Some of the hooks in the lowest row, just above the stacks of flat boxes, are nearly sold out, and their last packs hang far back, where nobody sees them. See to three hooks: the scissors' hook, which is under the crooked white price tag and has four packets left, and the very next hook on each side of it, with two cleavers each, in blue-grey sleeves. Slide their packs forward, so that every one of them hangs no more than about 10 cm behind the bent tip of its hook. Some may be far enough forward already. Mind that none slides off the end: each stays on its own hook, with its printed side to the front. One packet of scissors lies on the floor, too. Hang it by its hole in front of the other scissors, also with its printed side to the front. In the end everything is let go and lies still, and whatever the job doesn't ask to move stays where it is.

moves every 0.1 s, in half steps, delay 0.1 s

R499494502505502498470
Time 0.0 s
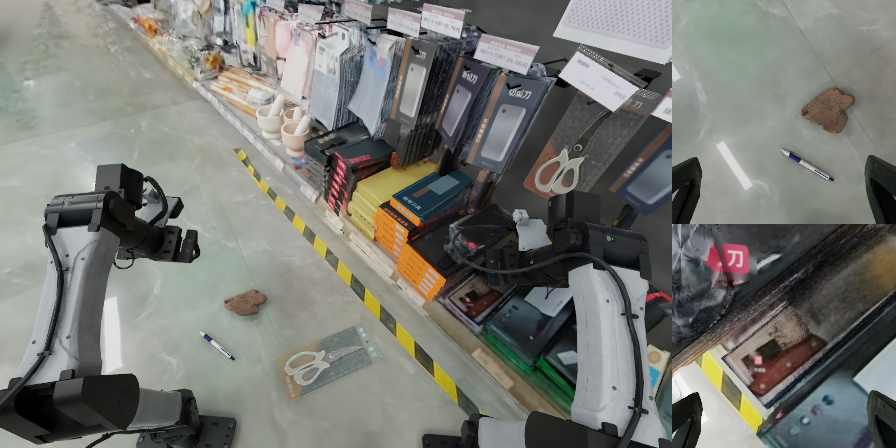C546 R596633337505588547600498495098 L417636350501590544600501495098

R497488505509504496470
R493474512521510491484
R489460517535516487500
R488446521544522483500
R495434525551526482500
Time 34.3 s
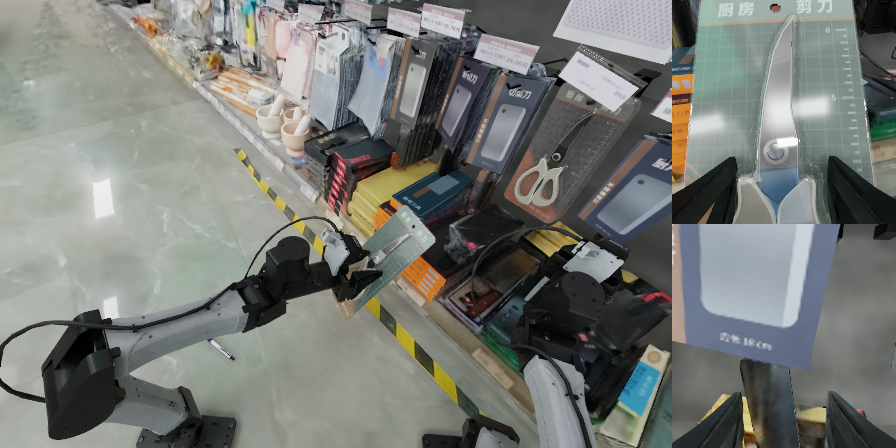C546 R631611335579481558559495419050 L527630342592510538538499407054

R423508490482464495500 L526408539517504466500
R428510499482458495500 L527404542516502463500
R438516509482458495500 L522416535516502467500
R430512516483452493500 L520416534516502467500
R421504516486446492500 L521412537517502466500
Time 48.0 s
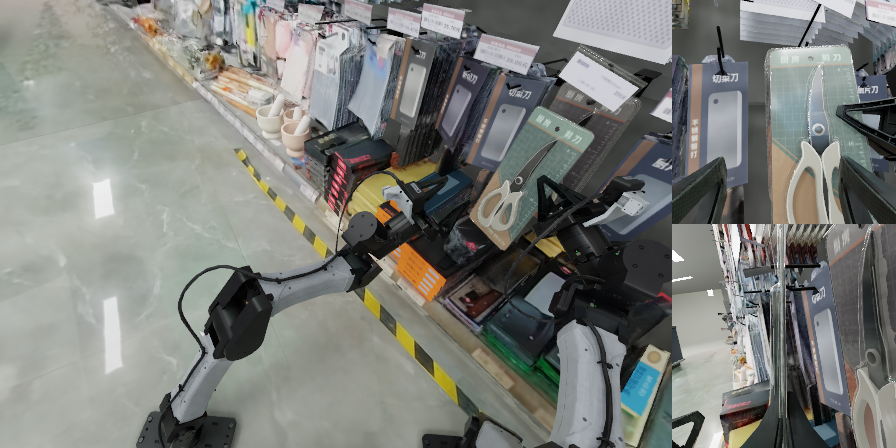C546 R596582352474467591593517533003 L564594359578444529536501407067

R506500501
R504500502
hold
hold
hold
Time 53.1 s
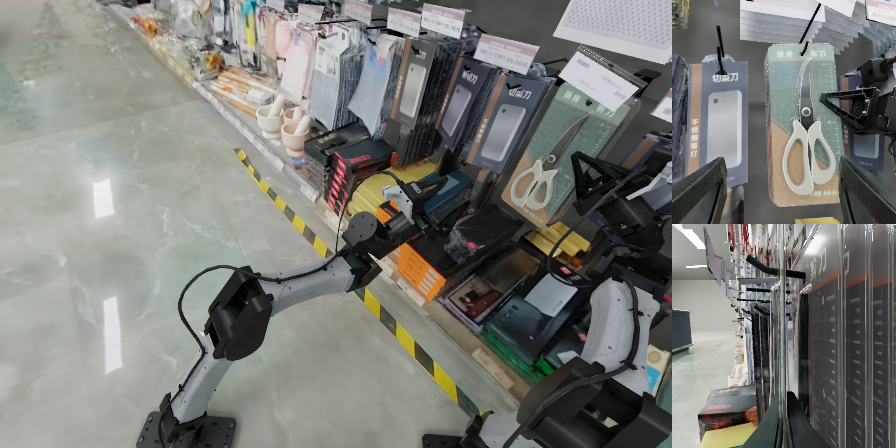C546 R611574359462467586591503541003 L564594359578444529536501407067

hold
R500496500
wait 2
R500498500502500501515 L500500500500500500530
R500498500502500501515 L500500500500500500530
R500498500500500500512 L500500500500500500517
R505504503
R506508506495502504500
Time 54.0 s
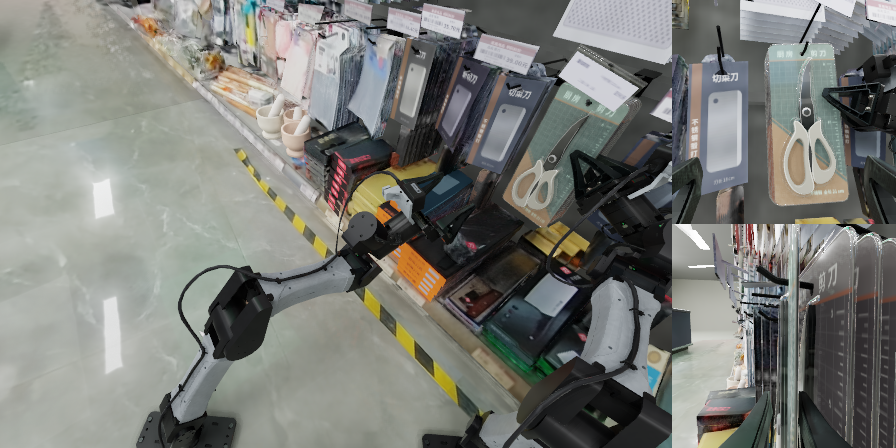C546 R610572359462465586591500541017 L564594359578444529536501407097

R506510506495500504500
R509510496495500504500
R514510487495500504500
R523510462495500504500
R528510440
R516518420495506502500
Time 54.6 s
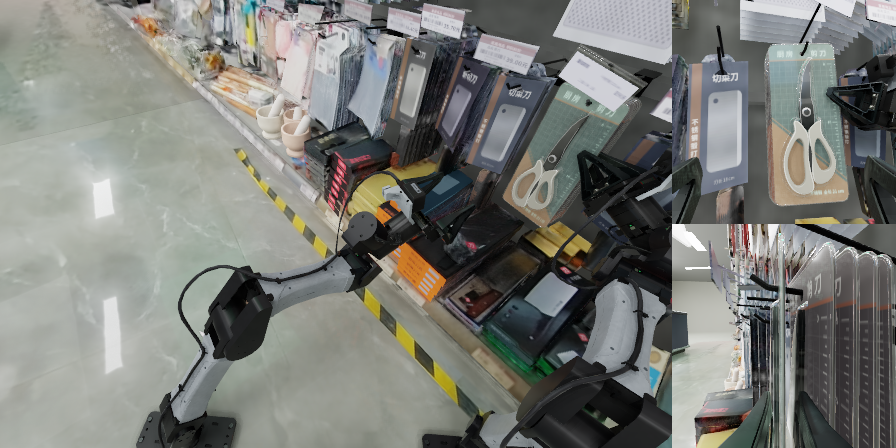C546 R613572356464465586592501539017 L564594359578444529536501407097

R495524409491512500500
R476518423492510498500
R452516426489518494500
R449530435483526498500
R470544459482524504500
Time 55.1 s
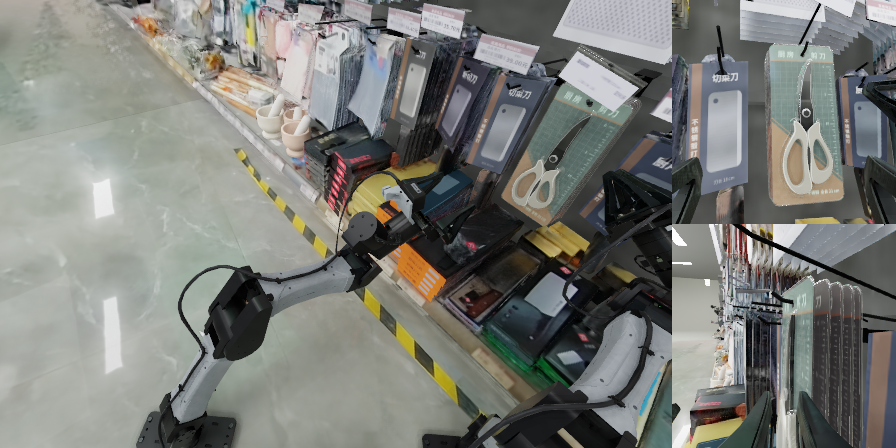C546 R612571340473466590596499529017 L564594359578444529536501407097

R483546464481530506500
R503558474481532510500
R513566477478536515500
R511556483483526514500
R509548484485524510500
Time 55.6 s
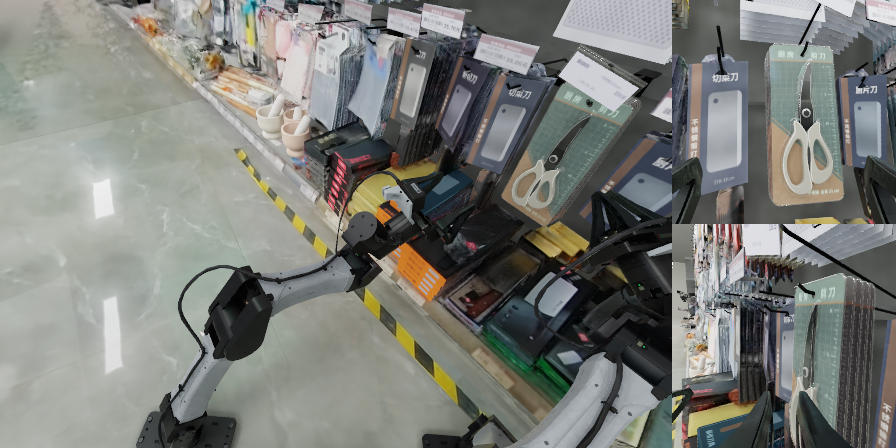C546 R603573330487471595599497513017 L564594359578444529536501407097

R511548488485522510500
R511548488485522510500
R509544487489518508500
R507538488490516506500
R504536489491514504500
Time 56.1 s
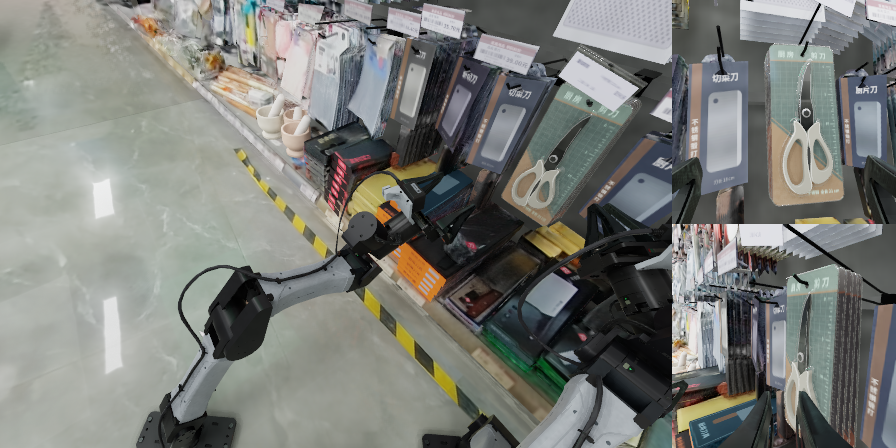C546 R602576326498474597600498501017 L564594359578444529536501407097

R502536488490514506500
R501534487491514504500
R500530491492510502500
R501524494494506503500
R503522499495504502500
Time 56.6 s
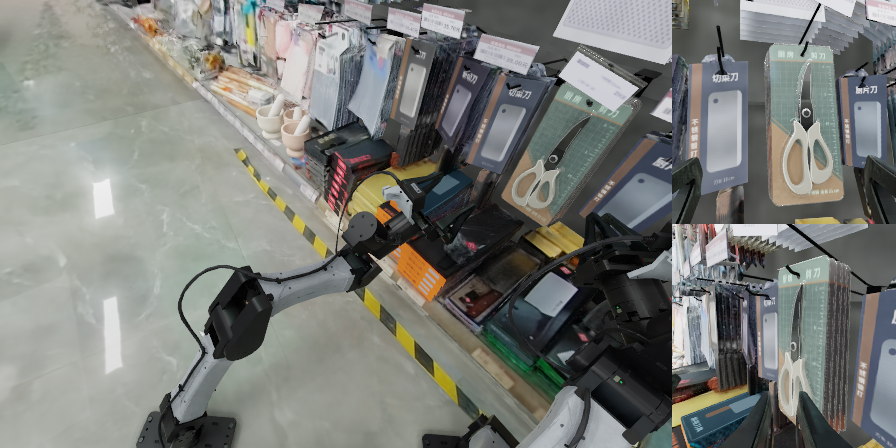C546 R601578324505477597600499494017 L564594359578444529536501407097

R501518498
R499516497
R496514498
R496514498
R500512500
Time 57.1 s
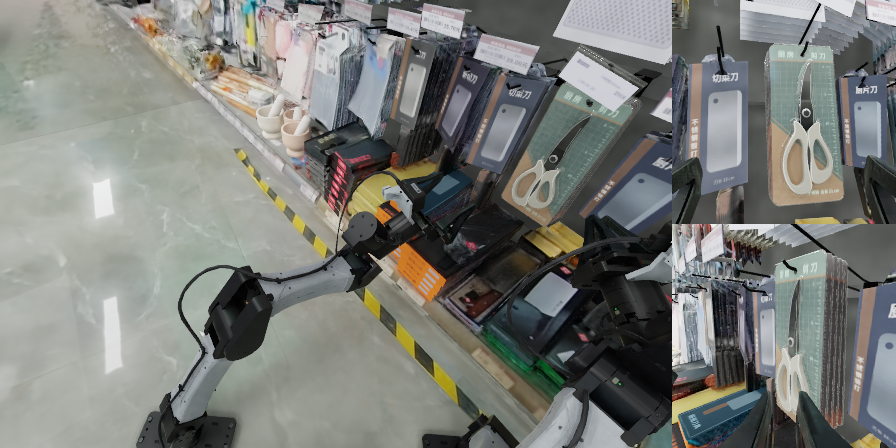C546 R601579324507478597600499493017 L564594359578444529536501407097

R504512502
R504506502
hold
hold
hold
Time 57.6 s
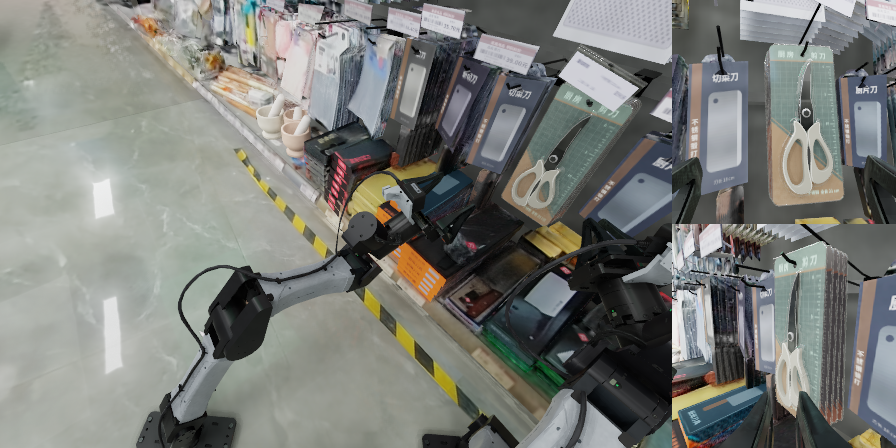C546 R601580324507479597600500493017 L564594359578444529536501407097

hold
hold
hold
hold
hold
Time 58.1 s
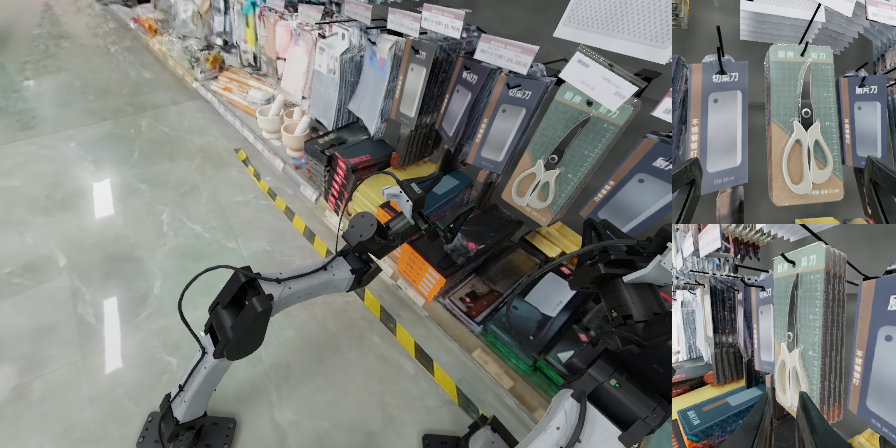C546 R602580324507479597600500492017 L564594359578444529536501407097

hold
hold
hold
hold
hold
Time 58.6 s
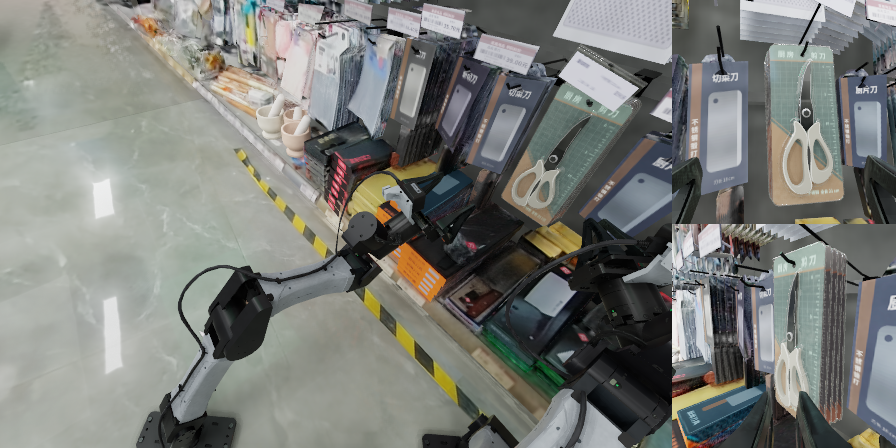C546 R602580324507479597600500492017 L564594359578444529536501407097

done
